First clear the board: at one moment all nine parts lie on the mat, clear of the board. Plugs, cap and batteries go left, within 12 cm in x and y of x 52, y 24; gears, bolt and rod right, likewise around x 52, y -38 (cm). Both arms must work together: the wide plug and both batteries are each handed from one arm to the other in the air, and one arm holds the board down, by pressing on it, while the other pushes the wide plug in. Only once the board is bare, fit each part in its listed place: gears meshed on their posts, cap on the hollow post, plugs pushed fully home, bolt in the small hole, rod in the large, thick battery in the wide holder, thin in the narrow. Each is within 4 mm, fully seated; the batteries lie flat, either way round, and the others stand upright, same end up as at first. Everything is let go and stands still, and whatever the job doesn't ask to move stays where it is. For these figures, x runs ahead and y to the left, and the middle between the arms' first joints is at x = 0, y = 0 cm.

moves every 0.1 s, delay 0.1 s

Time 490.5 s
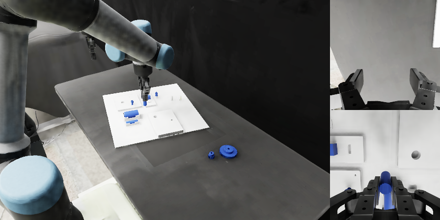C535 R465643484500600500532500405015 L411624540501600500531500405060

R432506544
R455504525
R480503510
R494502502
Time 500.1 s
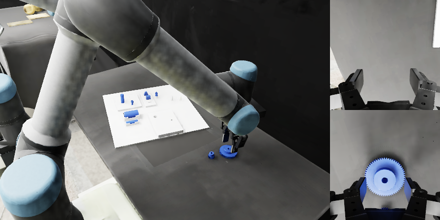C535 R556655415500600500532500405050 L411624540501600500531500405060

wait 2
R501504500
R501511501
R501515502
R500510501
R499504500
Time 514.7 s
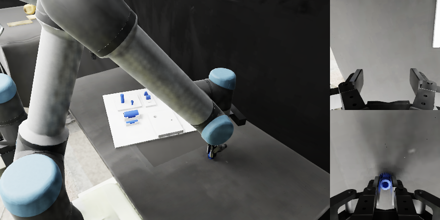C535 R540659410500600499531500405014 L411624540501600500531500405060

hold
hold
hold
hold
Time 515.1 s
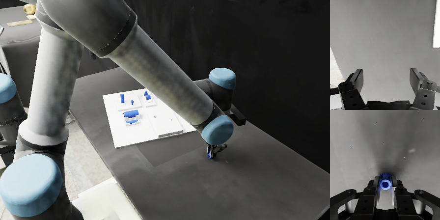C535 R540658410499600499532500405014 L411624540501600500531500405060

R501497500
R501495500
R501490500
R501487500
R498477510500499499490
R496470520500497499490
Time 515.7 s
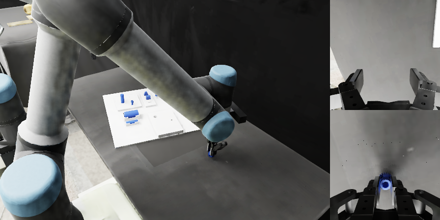C535 R539653412499600499532499405014 L411624540501600500531500405060

R497476518
R500489508
R501498500
hold
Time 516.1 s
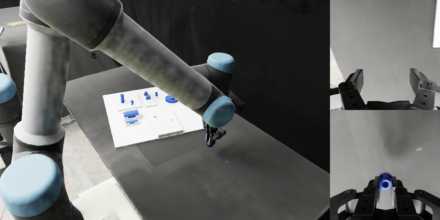C535 R538649415500600499534499406014 L411624540501600500531500405060

hold
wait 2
R502499509
R505498534
R506498570
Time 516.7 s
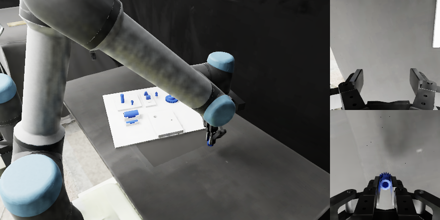C535 R539648419500600499534499406014 L411624540501600500531500405060

R500499605
R487502629
R471505642500499500490
R454509640
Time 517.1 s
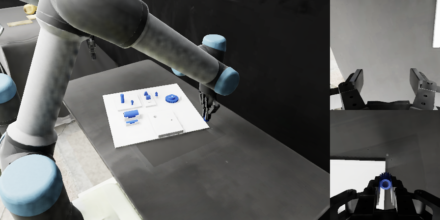C535 R535647468501600500535500406014 L411624540501600500531500405060

R443511625499498501490
R444510599
R458510562
R479507526
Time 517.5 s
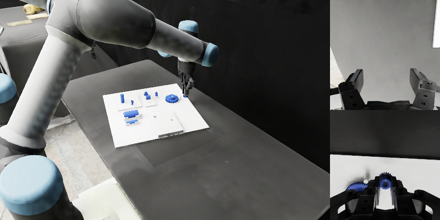C535 R517649501501600499536499407014 L411624540501600500531500405060

R493505506
R499504499
R499504499
R498504499
R498504499
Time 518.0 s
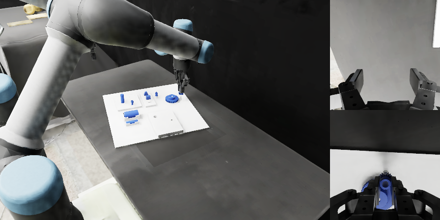C535 R517650502500600499536499407014 L411624540501600500531500405060

R499503499
R499503499
R499502500
hold
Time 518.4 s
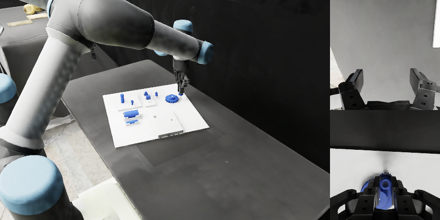C535 R516650502500600499536499407014 L411624540501600500531500405060

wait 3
R500501500
R500502500
R499502500
R499502499501500500490
R499502499
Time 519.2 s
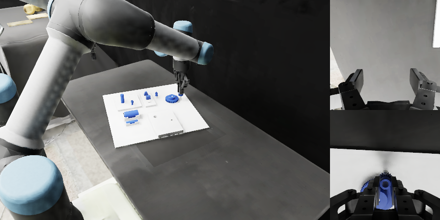C535 R516652502500600499536499407014 L411624540501600500531500405060

R500502500
hold
R501500500
R501500500
hold
R501501500
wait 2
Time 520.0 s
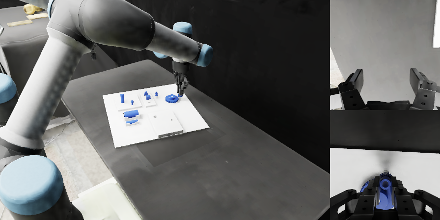C535 R516653502500600500536500407014 L411624540501600500531500405060

R501501500
R501502500
R500503500
R500503500
R500503499
R500503499
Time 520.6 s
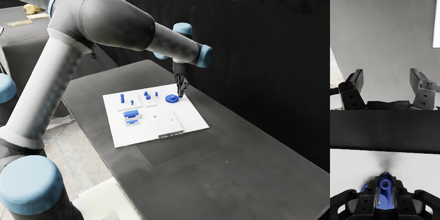C535 R516653502500600500536500407014 L411624540501600500531500405060

R500503500
R500504500
R500504500
R500503500
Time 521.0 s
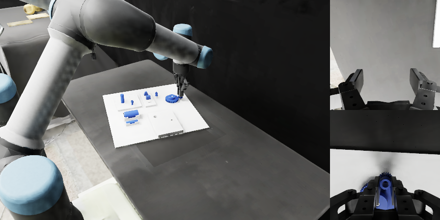C535 R516654502500600500536500407014 L411624540501600500531500405060

R500503500
R500503500
R500503500
R500503500
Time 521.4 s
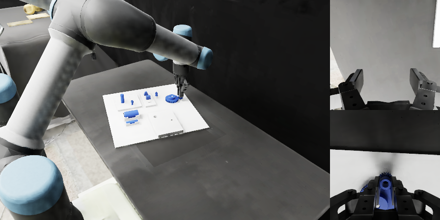C535 R516655502500600500536500407014 L411624540501600500531500405060

R500503499
R500503499
R500503499
R500503500
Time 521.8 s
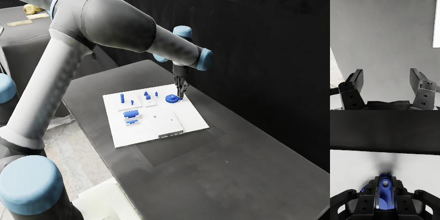C535 R516656502500600500536500407014 L411624540501600500531500405060

R500503500
R500502500
R500502500
hold
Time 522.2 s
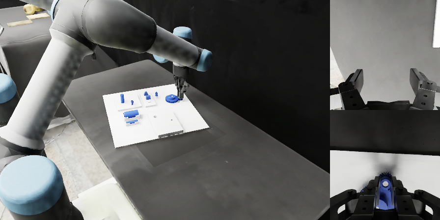C535 R516657502500600500536500407014 L411624540501600500531500405060

hold
R500502499
R500502499
R499502499
R500500500
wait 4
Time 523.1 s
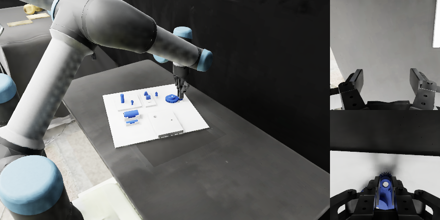C535 R516657502500600500536500407014 L411624540501600500531500405060

R500500500500500500514
R500500500500500500511
R500500500500500500511
hold
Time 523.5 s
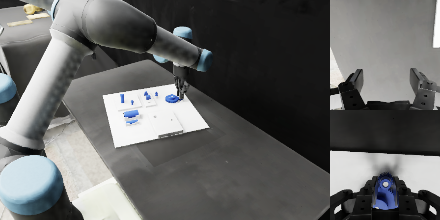C535 R516657502500600500536500407026 L411624540501600500531500405060

R500498500
R500495500
R500490500
R500485501
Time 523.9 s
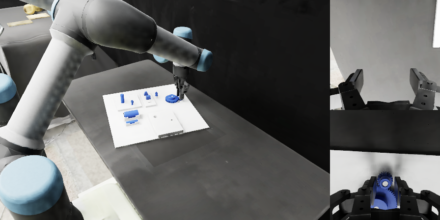C535 R516656502500600499536499407025 L411624540501600500531500405060

R499474491501501499535
R498466482501503499535
R499472484501502499535
R501485494501501500522
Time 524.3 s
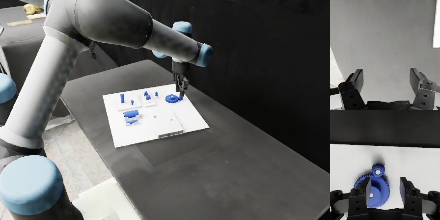C535 R515648497500600500534500406055 L411624540501600500531500405060

R501495500501500500509
R501495500
R501495501
R501495501
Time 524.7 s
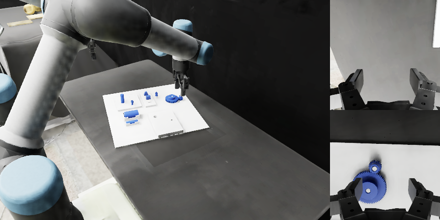C535 R515648497500600500534500406060 L411624540501600500531500405060

R501496501
R501498500
hold
hold
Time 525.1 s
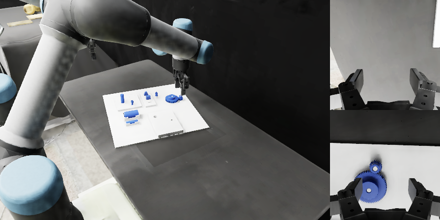C535 R516647497500600500534500406060 L411624540501600500531500405060

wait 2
R502496494
R506485475
R509472449
R510462422
R505458404500501500500
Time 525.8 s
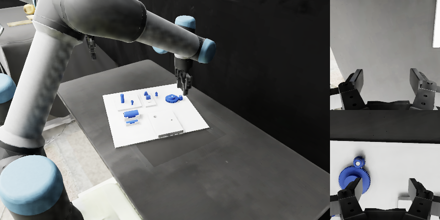C535 R518639482500600500534500406060 L411624540501600500531500405060

R496459391
R485466388
R475476390499501500500
R468485402
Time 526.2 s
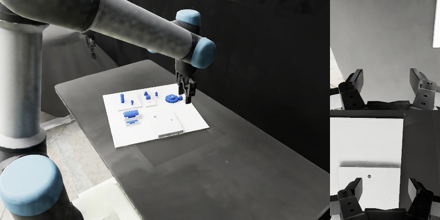C535 R513625437500600500532500405060 L411624540501600500531500405060

R466494417
R470500438
R480503462
R490502484
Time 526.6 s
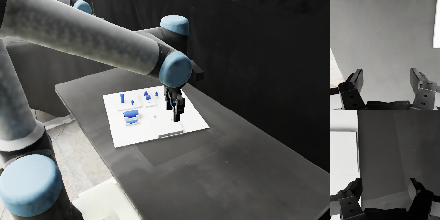C535 R504624416500600500532500405060 L411624540501600500531500405060

R497502496
hold
hold
hold
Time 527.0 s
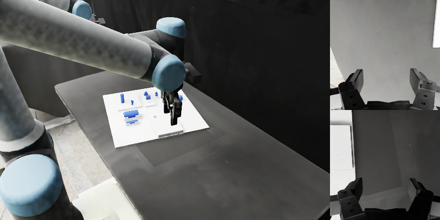C535 R503624415500600500532500405060 L411624540501600500531500405060

hold
hold
hold
hold
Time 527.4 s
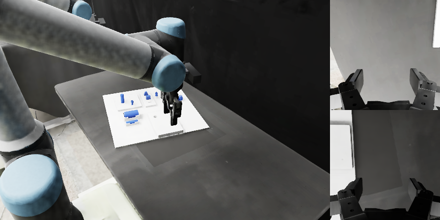C535 R503624415500600500532500405060 L411624540501600500531500405060

hold
hold
hold
hold
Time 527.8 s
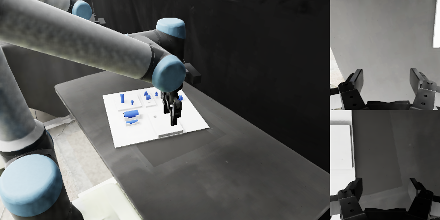C535 R503625415500600500532500405060 L411624540501600500531500405060

hold
hold
